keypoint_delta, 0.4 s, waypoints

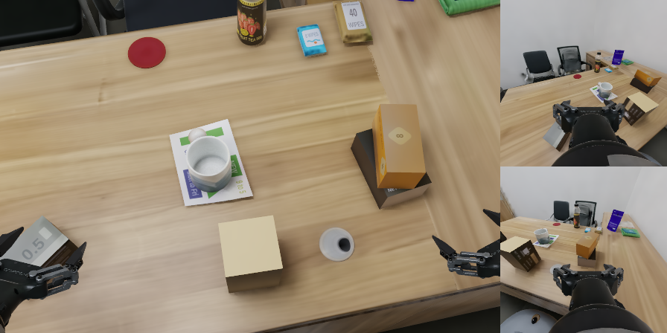R 358 838 271, -34 59 74, 90 -4 44, 102. L -299 750 223, 20 57 80, 97 -1 -23, 102. Camera 1013, 0 91 41, 100 0 0

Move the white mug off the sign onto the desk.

L624535622487545465485545457
